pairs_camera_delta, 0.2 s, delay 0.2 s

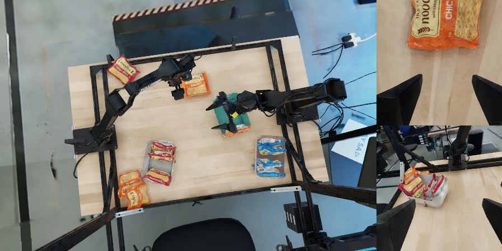R 98 -29 1214, -88 34 32, -24 -92 32, 79. L -58 -193 1405, 7 14 99, 25 96 -16, 59. Camera 1448, 0 -15 -99

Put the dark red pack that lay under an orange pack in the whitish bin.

R: position x=+0 y=+0 z=+0 grip=+1 | L: position x=-4 y=-2 z=-11 rotation rx=+0.2 ry=+0.1 rz=+0.0 grip=+1
